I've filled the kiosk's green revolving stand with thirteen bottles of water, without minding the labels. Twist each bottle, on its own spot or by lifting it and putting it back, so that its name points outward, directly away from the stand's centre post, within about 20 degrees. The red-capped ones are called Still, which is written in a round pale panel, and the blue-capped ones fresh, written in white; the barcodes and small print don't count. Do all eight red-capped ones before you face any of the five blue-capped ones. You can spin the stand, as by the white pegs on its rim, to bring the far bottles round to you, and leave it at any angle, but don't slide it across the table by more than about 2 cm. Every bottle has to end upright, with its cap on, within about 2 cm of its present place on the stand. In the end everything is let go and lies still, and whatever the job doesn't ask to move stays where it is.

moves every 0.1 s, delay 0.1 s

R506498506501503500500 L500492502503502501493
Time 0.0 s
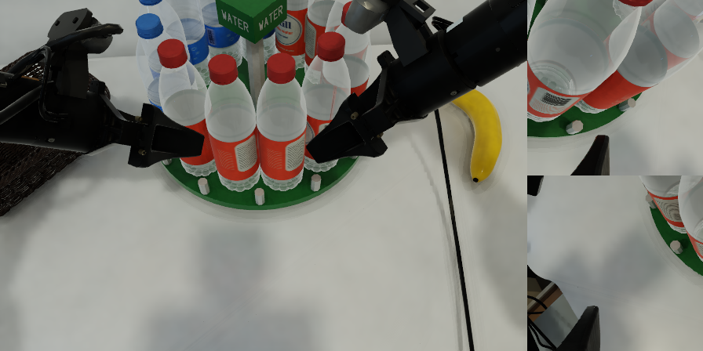C557 R512592318433574504549540577100 L470595321569566528568453444100

R513496512503506500500 L499484504506505503493
R522494520504510500500 L498475507509507504490
R528492524505513500500 L498469509510508505493
R533490525505514500500 L497469512510508505490
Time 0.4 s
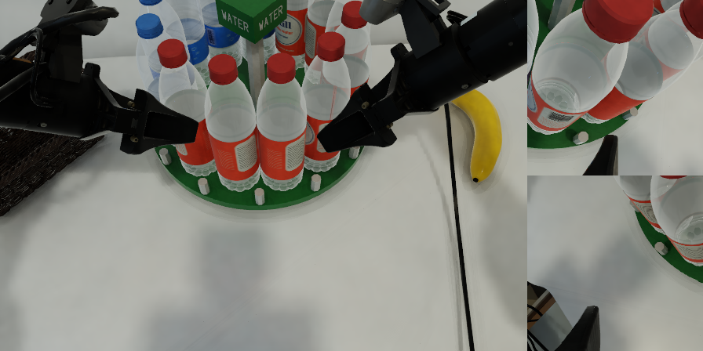C557 R517592323434574510556539573100 L469588324568566531567460437088

R535489524505514500500 L495469515510508505492
R537489521505514500500 L494473520510508505489
R537489520505514500500 L494476523510508505492
R538491519505514499500 L493481527510507505490
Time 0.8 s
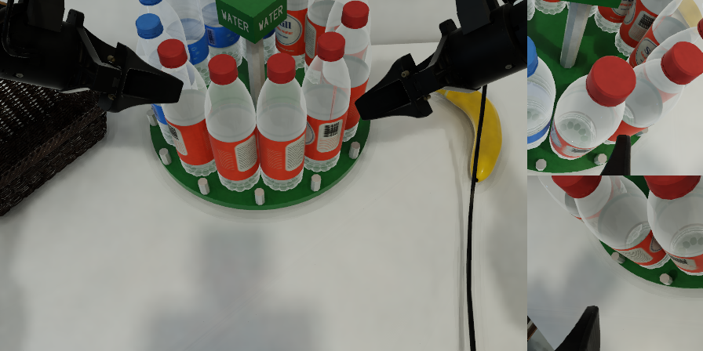C557 R529590330437574523567537565100 L468578330568566532563471428074

R539493518504514499500 L492485529510506505493
R538494516503514499500 L493490525509506504490
R535495513503512499500 L494494520508506504492
R530495510502510499500 L496496514507506503500
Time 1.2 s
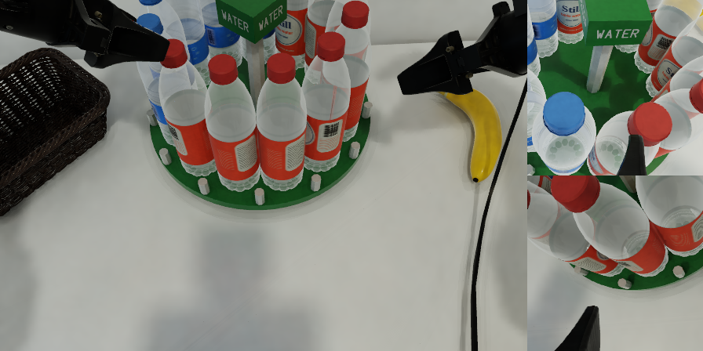C557 R541589336441574533576536554100 L466575340567566535560481422061

R525496508502508499500 L497497510506506503493
R520496506502507499500 L499497506506505502493
R516496504502505499500 L500497504505505502500
R513496504502505499500 L500496504504504501500
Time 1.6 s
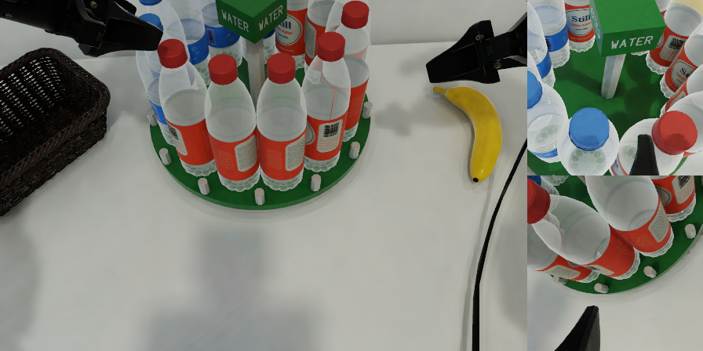C557 R548589338444574538580536548100 L465575342566566535556488418055

R512496503502504499500 L500496504504504501500
R509496502502503499500 L500496502503503500500
R509496502502503499500 L501496502504504500493
R509496502502503499500 L501496502506505501493
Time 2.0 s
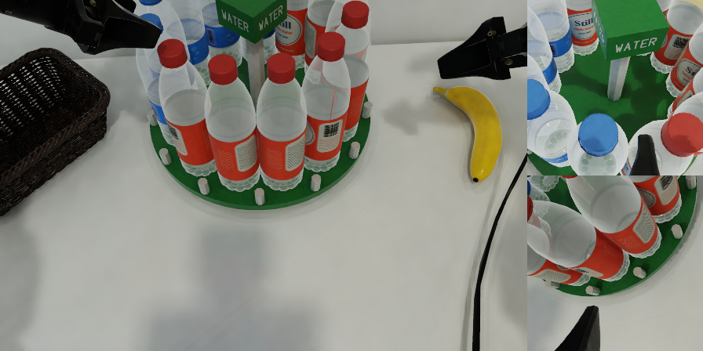C557 R551589339446574540582535545100 L464575344566567535554492416052

R510496503502503499500 L501496503507506501500
R508496502502503499500 L501496502505505501500
R505496501 L501496501503503500500
R503496501 L502496500
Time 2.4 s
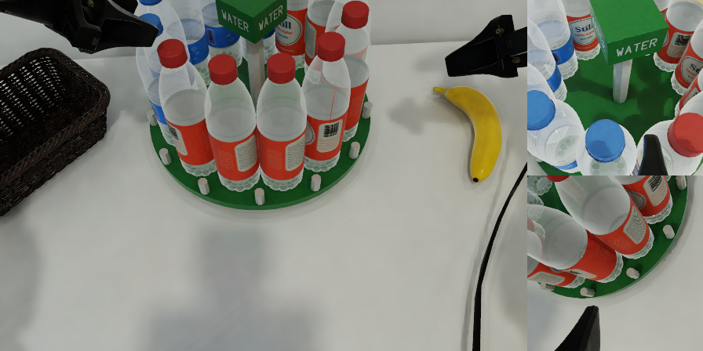C557 R553589339447574541583535544100 L464575345566566536550497413049

R503496501 L502496500
R503496501 L502496500
R503496501 L502496499
R502497501 L501496499
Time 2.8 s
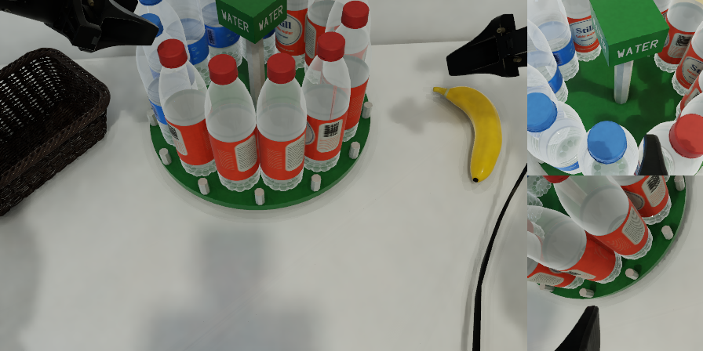C557 R553588339447574542583535543100 L464575345566566536549498413049

R501498500 L501497499
L501498500
hold
hold
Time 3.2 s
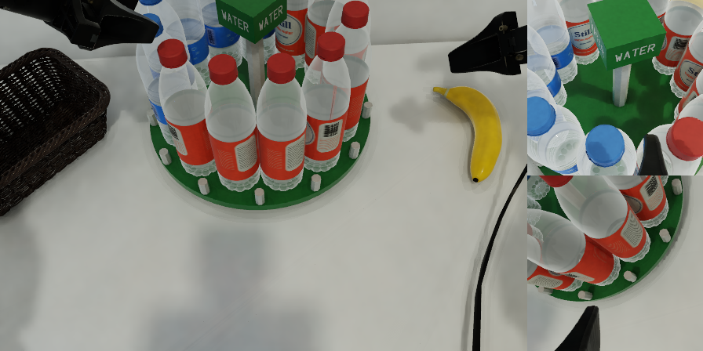C557 R553588339448574543583534543100 L464574345567565535549497413049

hold
L505505499500503500500
L510510499501506501500
L516517499501509501500
L521524498500510502500
L517526499500510502500
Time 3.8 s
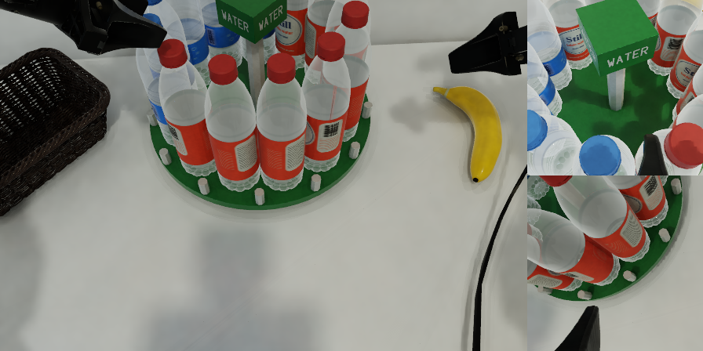C557 R553588339448574543583534543100 L468578344569566530541499409049

L511526501501509502500
L505522502501508502500
L502518502501507502500
L501513501500505501500
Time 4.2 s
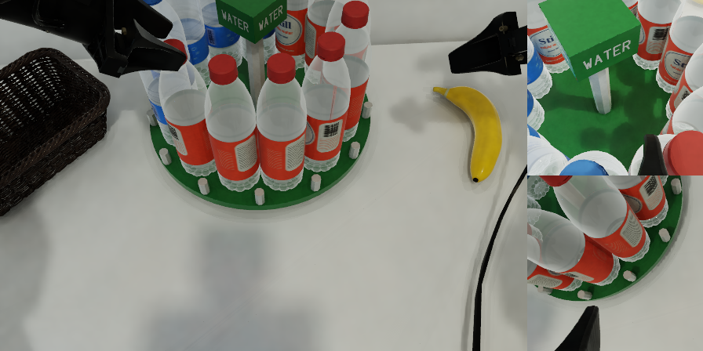C557 R553588339448574543583534543100 L470584344570567524531501405049

L501510499500504500500
L501507499499502500472
L501506498499501500472
L501505498498500500485
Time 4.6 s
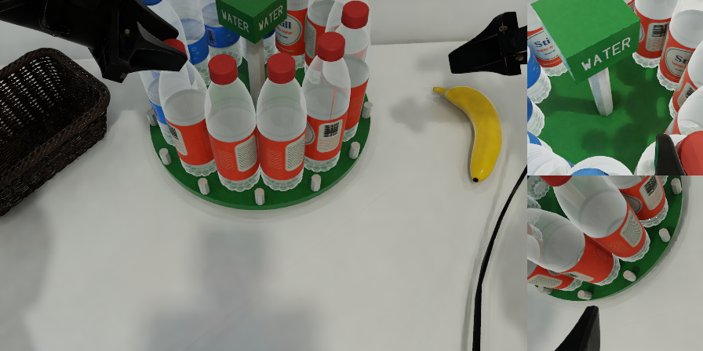C557 R553588339448574543583534543100 L471586345571567523529502404030

L501505498498500500491
L500505498498500500491
L500505498498500500491
L503492501499496498490
L507479503500491496490
L506476505500484496490
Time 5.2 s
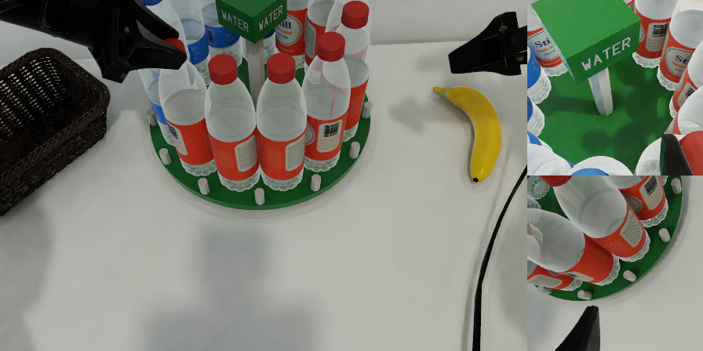C557 R553588339448574543583534543100 L471586345571567524531501405030

L506475504501478496490
L503475505504475497490
L503475506505473497490
L501475508507473496490
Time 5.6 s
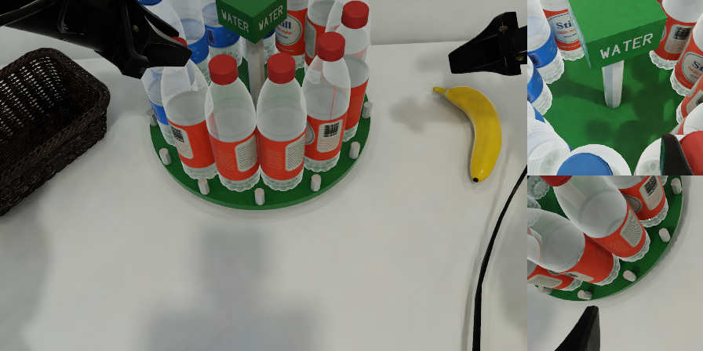C557 R553588339448574543583534543100 L472586346563569537552498415030

L499474508508473496490
L498473509508473496490
L498472509509473495490
L498471509509473495490
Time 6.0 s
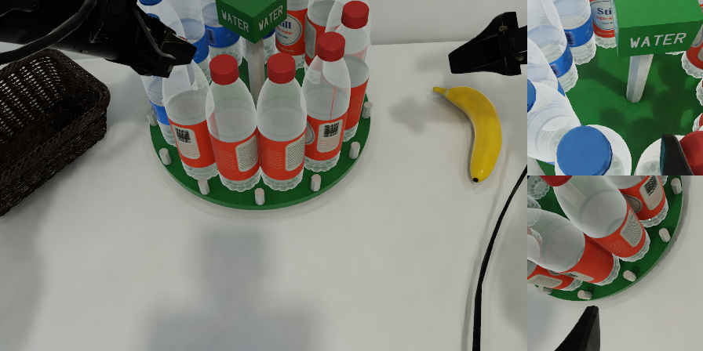C557 R553588339448574543583534543100 L472586347550569552573499431030

L498470509510474495490
L499470508510475495490
L499470507511476495490
L499471506511476495490
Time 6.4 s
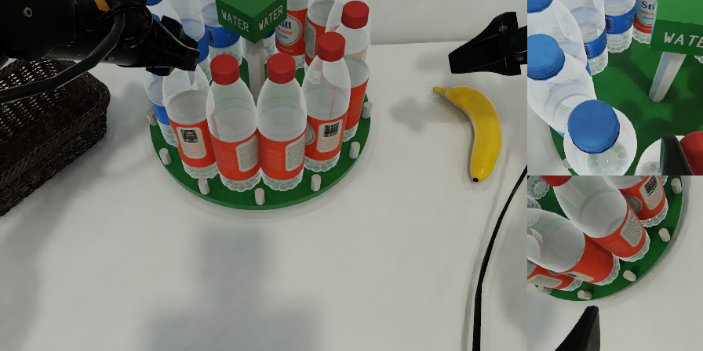C557 R553588339448574543583534543100 L471586347533570564589500454029

L499472505510477496490
L499473505509477496490
L498473505509478497490
L497474506509477498490
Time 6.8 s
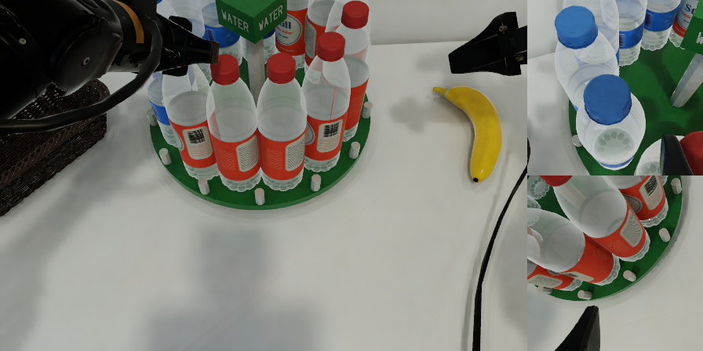C557 R553588339448574543583534543100 L470586347514569571598501480029

L496474507509477498490
L495474507509476498490
L494475507508476499490
L494475506508476499490
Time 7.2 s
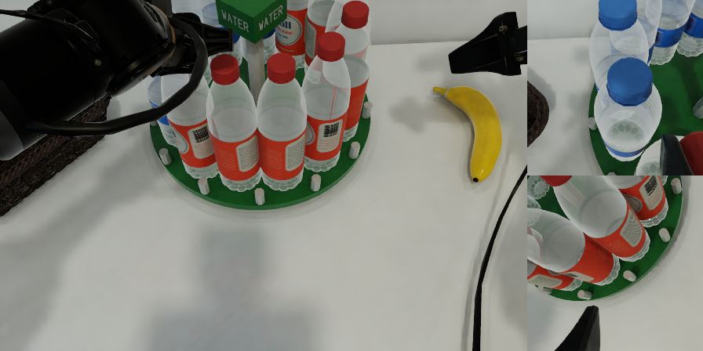C557 R553588339448574543583534543100 L469586347493569572600502507029

L493475505509476499490
L493475505509483499490
L494475505509489500490
L496482505508494500490
